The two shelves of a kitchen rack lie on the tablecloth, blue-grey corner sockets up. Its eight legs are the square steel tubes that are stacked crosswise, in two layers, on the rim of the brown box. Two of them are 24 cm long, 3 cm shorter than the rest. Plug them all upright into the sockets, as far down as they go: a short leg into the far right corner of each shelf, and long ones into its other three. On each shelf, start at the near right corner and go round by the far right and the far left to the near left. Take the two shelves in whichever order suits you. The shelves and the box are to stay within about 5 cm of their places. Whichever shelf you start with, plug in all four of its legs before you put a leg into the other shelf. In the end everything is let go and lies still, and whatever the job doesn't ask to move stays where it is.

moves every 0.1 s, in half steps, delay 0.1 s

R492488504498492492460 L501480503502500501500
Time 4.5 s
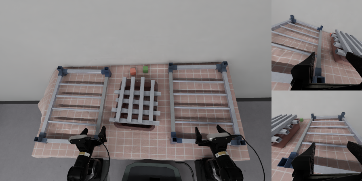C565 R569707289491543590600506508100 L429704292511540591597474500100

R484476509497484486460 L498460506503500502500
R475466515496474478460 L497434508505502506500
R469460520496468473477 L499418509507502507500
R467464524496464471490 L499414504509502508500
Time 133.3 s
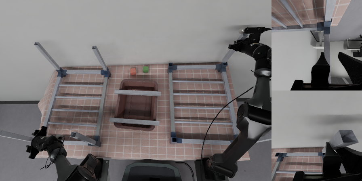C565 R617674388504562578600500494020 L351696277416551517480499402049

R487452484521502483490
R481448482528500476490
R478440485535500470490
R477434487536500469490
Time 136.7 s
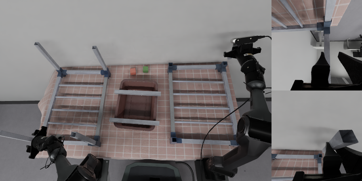C565 R612670381517543589597478492020 L351696277416551517480499402049

R486532488
R488534489
R492536490
R496534492
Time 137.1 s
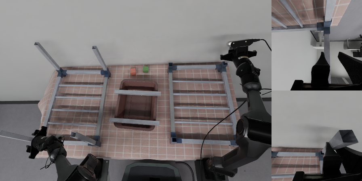C565 R610675380519545587597477491020 L351696277416551517480499402049

R495528494
R495530494
R491530492
R487532487
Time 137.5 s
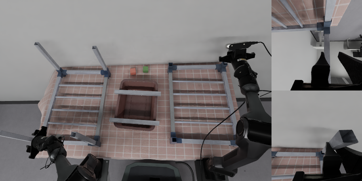C565 R609676379520543588597476490020 L351696277416551517480499402049

R484530484495498504490
R482530483494498505490
R485528487492498504490
R485528487493498503490
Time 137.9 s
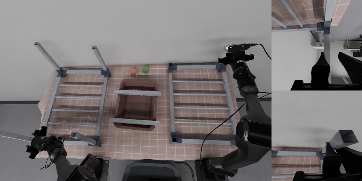C565 R608676378520542588597476490020 L351696277416551517480499402049

R483526486493500503490
R485526487493500503490
R483526489494498505490
R487526491491498506490
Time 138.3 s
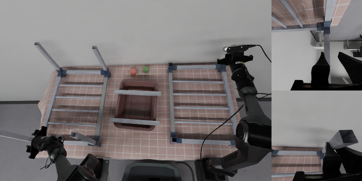C565 R607676377521542589596475489020 L351696277416551517480499402049

R491528492490498508490
R492528494492498509490
R490528493490498508490
R490528493490498508490
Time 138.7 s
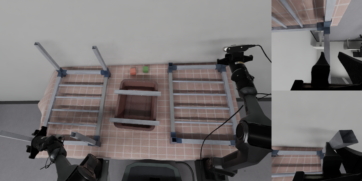C565 R607676377521541589596475489020 L351696277416551517480499402049

R490528493490498508490
R490528493490498508490
R492526494491498506490
R492524494491498506490
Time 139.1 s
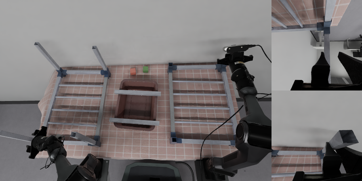C565 R607676377521542588596475489020 L351696277416551517480499402049

R492524494493498507490
R493522496494498505490
R493520496494498505490
R492518497495500504490
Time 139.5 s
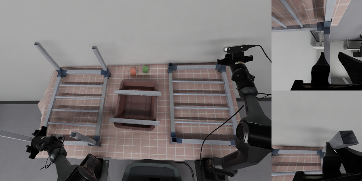C565 R607677376520543588596476490020 L351696277416551517480499402049

R492516497
R494514498
R493512500
R493510500
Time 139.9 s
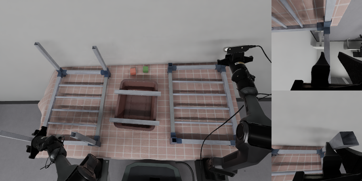C565 R607677376520544588597477489020 L351696277416551517480499402049

R493508500
R493508500
R494508501
R494508501
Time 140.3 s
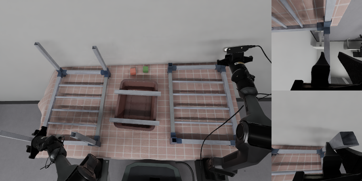C565 R607677376520544588597476490020 L351696277416551517480499402049

R496506499
R497506501
R497506501
R497506501
R497506501
R497504501
R497504501
R497504501
R497504501
R497504501
R497504501
